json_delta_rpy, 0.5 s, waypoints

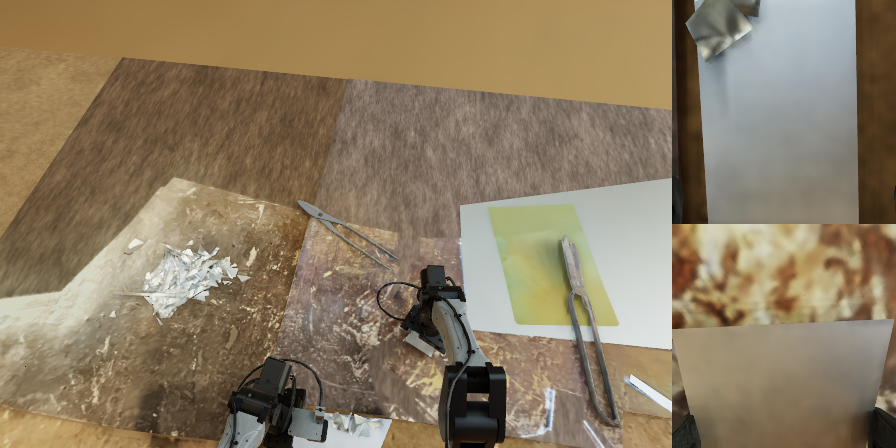R 384 -153 27, 1 -1 -100, -45 -89 1, 73. L 127 121 35, 1 -36 -93, -100 -3 0, 95. Camera -7 16 1099, 54 8 -84, 15 -99 0

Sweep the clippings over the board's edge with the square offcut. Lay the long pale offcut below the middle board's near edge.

{"right": {"position": {"x": -7.8, "y": 1.0, "z": -10.8}, "rotation": {"roll": 0.0, "pitch": 1.5, "yaw": 0.0}, "grip": 0.55}, "left": {"position": {"x": -0.6, "y": 3.0, "z": -5.0}, "rotation": {"roll": 1.4, "pitch": 0.3, "yaw": 0.5}, "grip": 0.97}}
